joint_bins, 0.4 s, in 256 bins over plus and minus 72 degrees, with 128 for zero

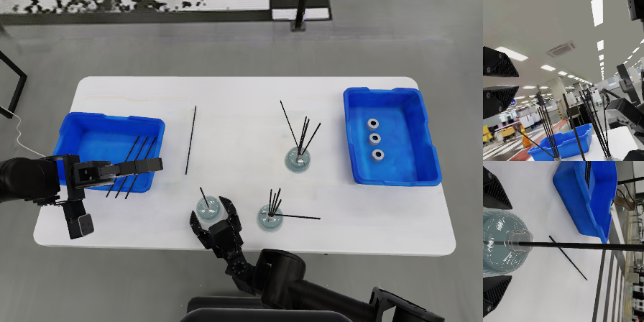R joints -13 -20 71 -102 -30 14 -40, 364 131 23, 78 46 -41, 51 -86 0, 80. L joints 52 117 10 -98 -50 -14 77, 380 204 292, 14 -99 10, 37 -4 -93, 11. Camera 151 -1 856, 39 4 -92, 3 -100 -3

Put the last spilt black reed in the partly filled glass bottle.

128 128 128 128 128 128 128 147 137 126 127 134 170 87 113 39
